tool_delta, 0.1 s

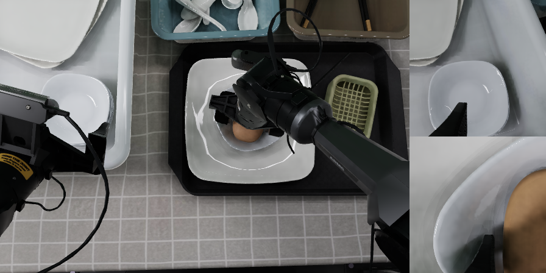R 80 744 171, 2 100 2, 97 -1 -25, 67. L -189 562 128, 17 76 63, 96 0 -27, 99. Camera 782, 0 98 19, 100 0 0

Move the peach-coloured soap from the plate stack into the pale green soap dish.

R504501501501501501490 L500500500500500500499
